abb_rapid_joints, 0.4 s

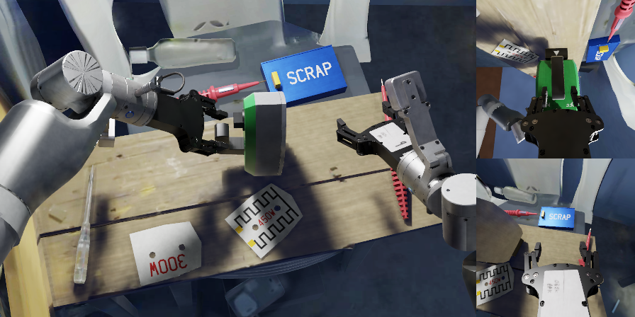R joints -7 19 -3 -126 29 61 -10, 461 -209 176, 80 16 -58, 17 -98 -3, 70. L joints -84 25 104 -59 127 -2 63, 492 17 181, -13 -69 -71, 98 -19 0, 43. Camera 124 68 1119, 32 -7 -95, -22 -97 0
T_ROB_R: MoveAbsJ [-6.6,19.5,-2.6,-125.5,29.5,61.5,-10.0], vmax, fine, tool0;
T_ROB_R: g_MoveTo 69.8;
T_ROB_L: MoveAbsJ [-84.5,25.4,103.7,-58.7,127.2,-2.2,63.1], vmax, fine, tool0;
T_ROB_L: g_MoveTo 43.0;

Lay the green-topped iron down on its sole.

T_ROB_L: MoveAbsJ [-84.6,23.7,106.6,-58.2,125.3,-1.3,61.2], vmax, fine, tool0;
T_ROB_L: g_MoveTo 42.5;
